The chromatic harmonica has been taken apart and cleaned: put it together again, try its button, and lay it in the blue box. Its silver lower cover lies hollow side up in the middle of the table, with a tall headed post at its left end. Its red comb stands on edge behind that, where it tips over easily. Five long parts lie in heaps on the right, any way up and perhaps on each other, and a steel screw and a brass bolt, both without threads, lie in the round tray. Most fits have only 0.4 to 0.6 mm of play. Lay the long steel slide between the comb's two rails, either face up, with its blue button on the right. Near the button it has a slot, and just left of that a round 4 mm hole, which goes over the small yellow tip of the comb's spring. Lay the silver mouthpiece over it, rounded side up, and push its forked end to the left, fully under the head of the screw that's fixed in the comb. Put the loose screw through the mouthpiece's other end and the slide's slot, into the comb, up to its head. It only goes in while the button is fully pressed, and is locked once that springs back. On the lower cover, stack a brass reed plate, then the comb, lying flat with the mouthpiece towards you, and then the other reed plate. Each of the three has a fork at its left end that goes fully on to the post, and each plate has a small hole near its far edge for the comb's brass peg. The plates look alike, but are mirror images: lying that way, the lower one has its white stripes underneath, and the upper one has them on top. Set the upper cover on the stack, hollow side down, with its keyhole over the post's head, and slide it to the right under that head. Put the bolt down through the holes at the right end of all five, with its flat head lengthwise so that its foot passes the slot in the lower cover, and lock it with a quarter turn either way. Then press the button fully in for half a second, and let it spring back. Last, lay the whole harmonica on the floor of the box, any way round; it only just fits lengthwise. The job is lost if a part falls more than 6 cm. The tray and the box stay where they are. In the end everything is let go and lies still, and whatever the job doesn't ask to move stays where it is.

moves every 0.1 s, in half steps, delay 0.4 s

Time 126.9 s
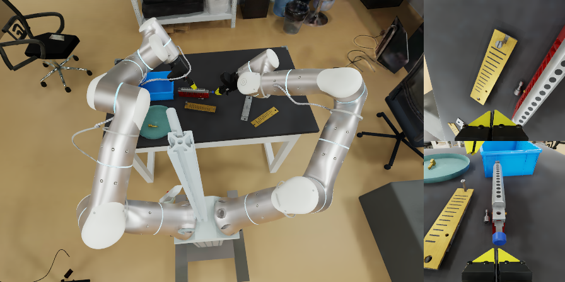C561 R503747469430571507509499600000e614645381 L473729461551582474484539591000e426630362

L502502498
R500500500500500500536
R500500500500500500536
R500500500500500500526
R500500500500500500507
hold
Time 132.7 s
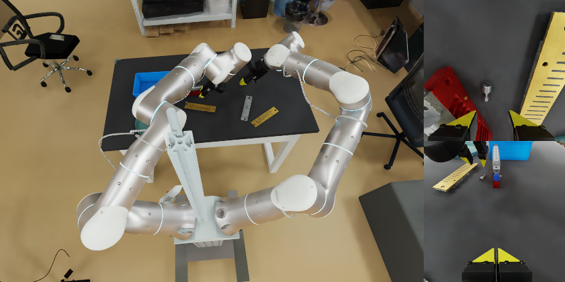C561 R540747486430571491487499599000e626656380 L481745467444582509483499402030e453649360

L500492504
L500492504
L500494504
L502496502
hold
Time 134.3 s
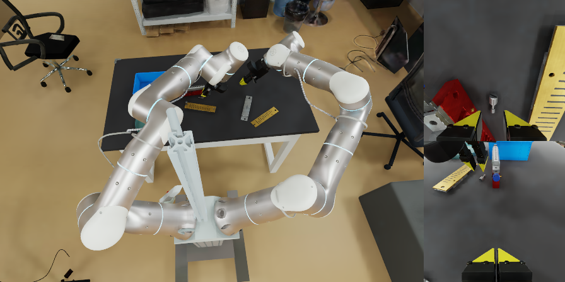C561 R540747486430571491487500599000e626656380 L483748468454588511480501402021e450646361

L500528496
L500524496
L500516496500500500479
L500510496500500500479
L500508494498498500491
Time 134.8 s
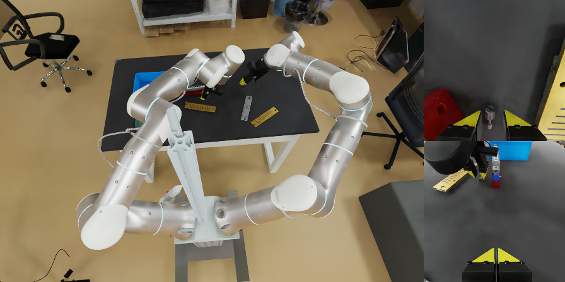C561 R540747486430571491487500599000e626656380 L482754468456589509480500402021e449647363

L500508494498498500491
L500506496498500500491
L500504496
L500500496
L500492496
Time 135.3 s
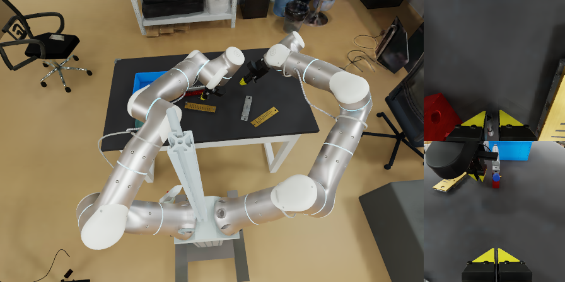C561 R540747486430571491487500599000e626656380 L482756468456589509481501402010e449648363

L500484498
L502476500
L504470500
L506476502
L504486502
L502494500
L502496500
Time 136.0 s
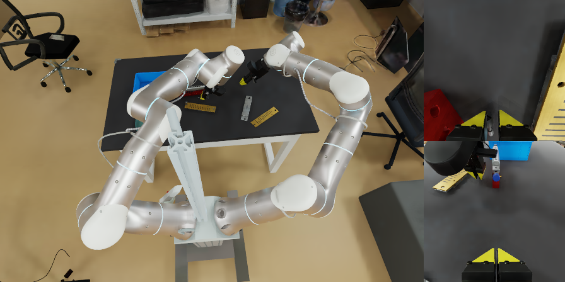C561 R540747486430571491487500599000e626656380 L482754467455589508481499402010e448647363

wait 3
L504482500503500484491
L504468502506498470491
R470502496 L492458499502496466491
R443502490 L488460499502496468491
R431506483 L490470497500496474491
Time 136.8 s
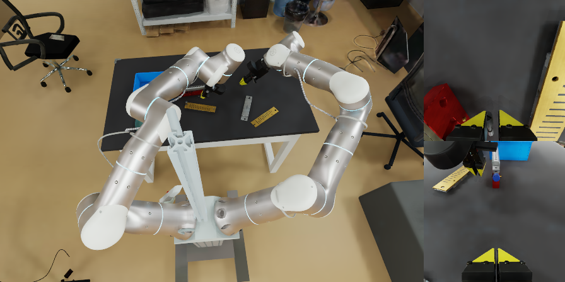C561 R540747486430571491487500599000e625656381 L483751468457590509480501402010e447645362

R423512477 L490476495500496476491
R425510481 L496472502500498472491
R433510482 L494476500500498476491
R431510481 L492476503500496474491
R427510483498496500500 L496476504500496472491
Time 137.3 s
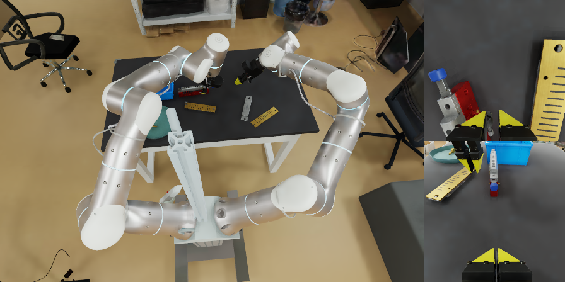C561 R531746486430571492488499599000e623655382 L484743469481597513482510402010e434633361

R433510482 L492480503500496476491
R429508483 L492480503500496474491
R427506485 L500480504498498472491
R433508484 L496486502498498476491
R459510485 L495482508498496472491
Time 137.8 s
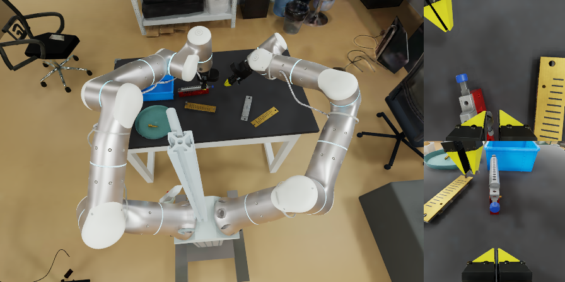C561 R516746483430571491487499599000e616655385 L486736470503599515486515402010e420628362

R487510491 L500480506498496464491
R500510496 L497482508499496460491
R500508496 L494490506496496462491
R500508496 L496496506494496462491
R500508498 L498498506495498460491e410550526
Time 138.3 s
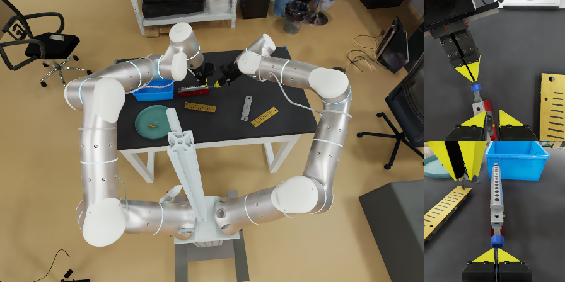C561 R503746481430570490486499599000e610655388 L488729472527595516491519402010e407627364

R500506498 L496506504495498460491e410560528
R500504498 L496512504493496459491
L498522502491498459491
L500528500493500459491
L498538500493498459491
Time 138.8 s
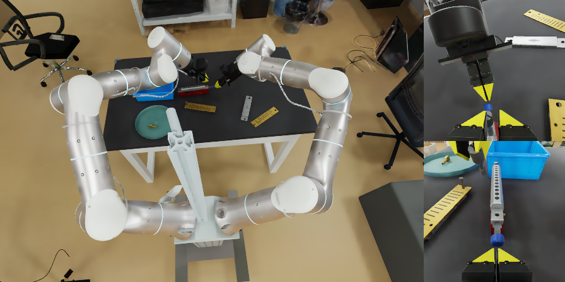C561 R503747481430571490486500599000e610655388 L489725475556581516498521402010e388634368

L498544498490498463491
L498538494492500475491
L498530496495498488491
L500522498497498492491
L502522494496500494491
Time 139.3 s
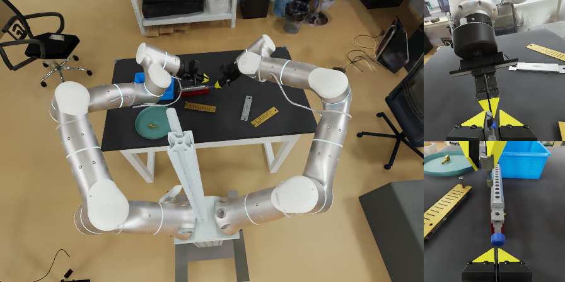C561 R503747481430571490486500599000e610655388 L490727477580558515504519402010e371652374

L500522496
L500520498498500496491
L500516498e492524503
L500518498
L498518498498500496491
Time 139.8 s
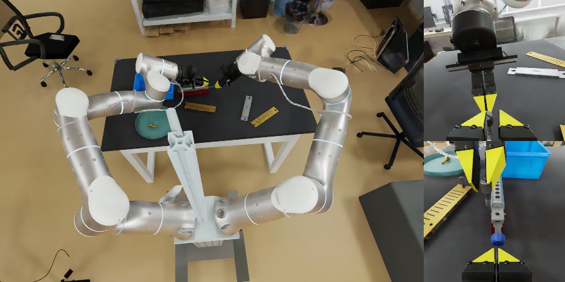C561 R503747481430571490486500599000e610655388 L490733476585551513506515401010e365662376

L500512498
L498510500
L500506498
hold
hold
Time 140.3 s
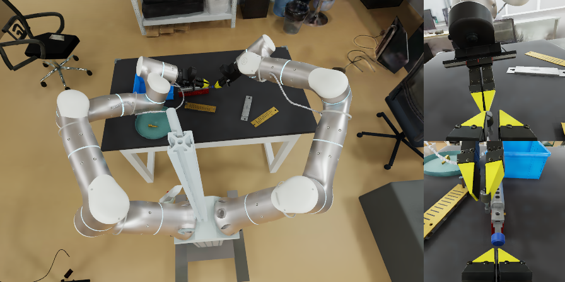C561 R503747481430571490486500599000e610655388 L490736476586548513506515401010e364666377

L498504500
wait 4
R492500497 L496500504
R486502497 L491502507500500498491
R486500497 L487502511
R488498497 L487502513500498496491
R494496500 L491500509
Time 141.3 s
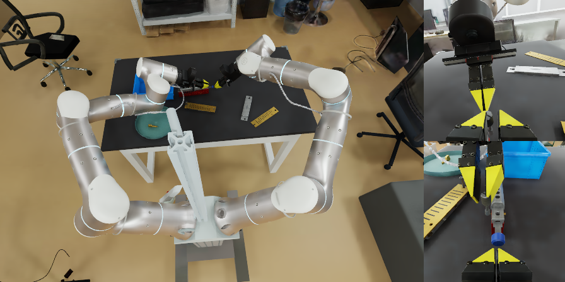C561 R503747481430571490486500599000e610655388 L490737476587548513506514401010e364667377

R494496502 L493500508
R494498502 L493500508500500496491
R494496502 L493500508
R494496502 L494502506
R492496501 L496500502
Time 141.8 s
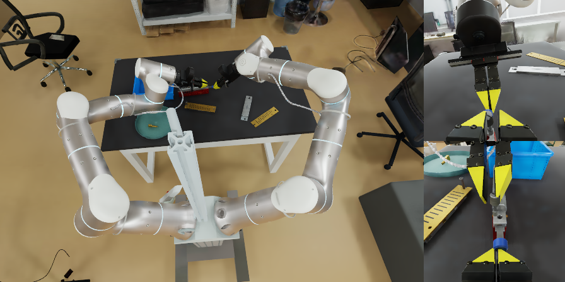C561 R501748480430571490486500599000e609655389 L488737478588546513507514401010e363669377

R490496501
R490496499
R492496501
R496496502
R498496502
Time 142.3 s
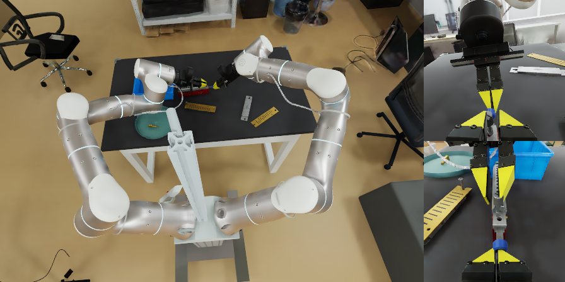C561 R500748480430571490486500599000e608655389 L487737479589545513507514401010e362671377

R498496502
R498496502
R498496502
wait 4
L500502502
L502504502
L500506502
L500506502
L500506502
L500506502
L502506502
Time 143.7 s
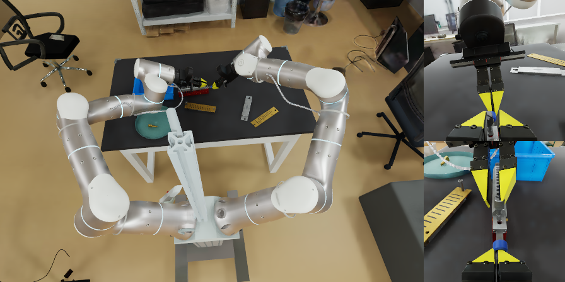C561 R499748480430571490486500599000e607655389 L487737479589545513507515401010e362671377

L502504502
L502504502
L502504500
L500506500
L500506500498500500491
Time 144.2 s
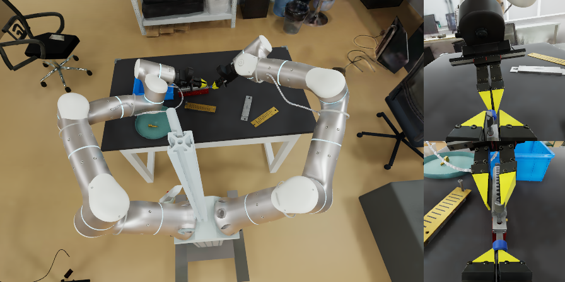C561 R499748480430571490486500599000e607655389 L487738479589545513507515401010e362671377

L500508500
L500508500
L498508500
L498506500
L500504500
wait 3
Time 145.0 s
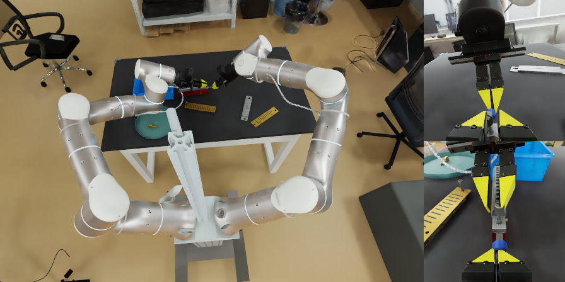C561 R499747480430571490486500599000e607655389 L487739479589544513507514401010e362672377

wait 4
L500502500
hold
L500504500
L500504502
L500504502
L500504500
L500504500
L500504500
L500504500500500500517
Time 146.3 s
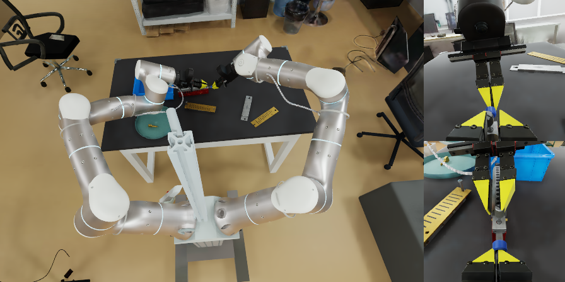C561 R499747480430571490486500599000e607655389 L487740479589545513507514401010e362672378

L498502500500500500517
L498502500500500500514
hold
hold
hold
hold
